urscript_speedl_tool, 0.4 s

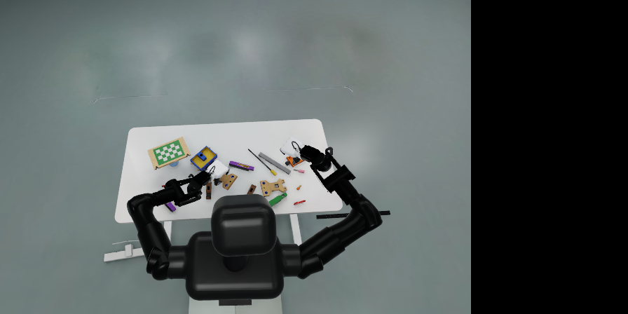R 246 1056 550, -14 98 -11, -59 0 81, 53, tips -45 112 187, -44 183 203, -49 123 148, -68 130 138, -88 137 128. L -65 1229 526, 31 95 -10, 58 -10 81, 43, tips 36 106 189, 38 183 200, 43 125 148, 65 130 140, 85 134 133. Camera 1309, 0 88 47, 100 0 0

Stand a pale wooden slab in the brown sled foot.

speedl(in_tool([0.000, 0.000, 0.000, 0.00, 0.00, 0.00]), a=5) # right
rq_move(117) # right
set_thumb([0.000, 0.000, 0.000]) # right
set_index([0.000, 0.000, 0.000]) # right
set_middle([0.000, 0.000, 0.000]) # right
set_ring([0.000, 0.000, 0.000]) # right
set_little([0.000, 0.000, 0.000]) # right
speedl(in_tool([0.014, -0.028, -0.054, -0.24, -0.62, -0.25]), a=5) # left
rq_move(255) # left
set_thumb([0.000, 0.000, 0.000]) # left
set_index([0.000, 0.000, 0.000]) # left
set_middle([0.000, 0.000, 0.000]) # left
set_ring([0.000, 0.000, 0.000]) # left
set_little([0.000, 0.000, 0.000]) # left
